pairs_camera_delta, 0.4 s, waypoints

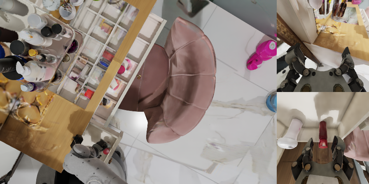R -169 277 1240, 29 5 96, 49 -87 -10, 64. L -632 335 1142, 15 -98 15, 99 15 2, 121. Camera 1312, -1 11 -99

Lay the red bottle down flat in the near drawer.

R: position x=+5 y=+2 z=+16 rotation rx=-0.1 ry=-0.1 rz=+0.4 grip=-41
